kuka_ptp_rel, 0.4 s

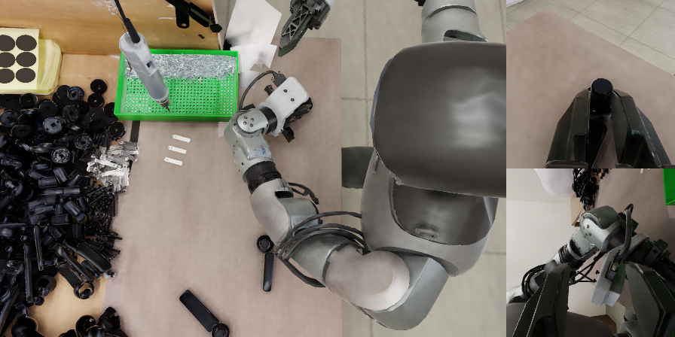R joints -27 -74 13 24 83 74 76, 225 -198 161, 28 93 -22, 1 -23 -97, 39. L joints -62 -6 -55 57 -7 -12 -69, 163 -170 29, -53 -70 -48, -79 61 -3, 15. Camera 167 162 756, 7 -23 -97, -95 -30 0

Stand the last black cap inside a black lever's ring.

R: GRIP(39.6)
L: PTP_REL {A1 0.27, A2 0.73, A3 -0.01, A4 -2.19, A5 -0.17, A6 1.50, A7 -0.16}
L: GRIP(39.3)
